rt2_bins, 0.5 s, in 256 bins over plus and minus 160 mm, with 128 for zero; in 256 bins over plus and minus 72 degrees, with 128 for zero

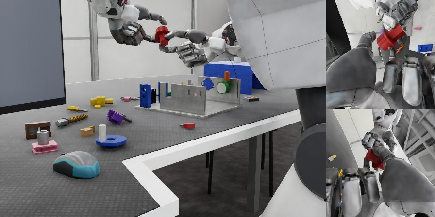R 416 45 214, 27 94 21, -65 2 76, 22, tips -50 -81 195, -48 -112 195, -28 -79 94, -8 -80 88, 11 -86 81. L 444 36 239, -56 -77 -31, 62 -14 -77, 52, tips -55 69 193, -54 133 194, -26 85 90, -5 87 85, 13 92 75. Camera -397 926 251, 67 -72 -20, -73 -68 0

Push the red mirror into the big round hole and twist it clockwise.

0 128 128 128 128 128 128 234 128 128 128 128 128 128 128 128 128 128 128 128 128 128 128 127 127 127 128 128 128 184 131 133 127 130 123 127 128 128 128 128 128 128 128 128 128
